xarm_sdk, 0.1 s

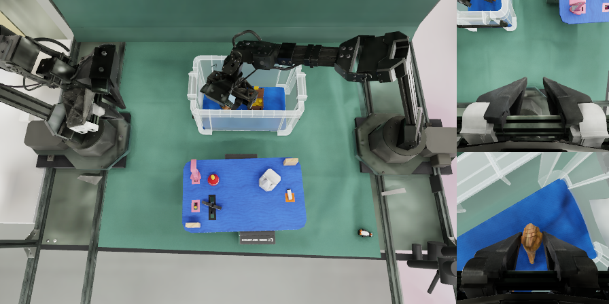R 100 48 59, -30 17 -94, 49 87 1, 28. L -34 275 313, 0 -42 -91, -100 -1 1, 21. Camera -302 24 873, 30 2 -95, 2 -100 -1
right.set_servo_cartesian([99.9, 47.9, 59.5, 179.6, -20.2, 151.1])
right.set_gripper_position(323)
left.set_servo_cartesian([-33.6, 274.8, 312.6, 179.6, -24.9, -89.2])
left.set_gripper_position(243)

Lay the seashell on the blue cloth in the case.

right.set_servo_cartesian([98.8, 42.0, 43.3, 181.7, -19.6, 150.4])
right.set_gripper_position(240)
left.set_servo_cartesian([-33.7, 274.7, 312.3, 179.6, -24.8, -89.2])
left.set_gripper_position(245)
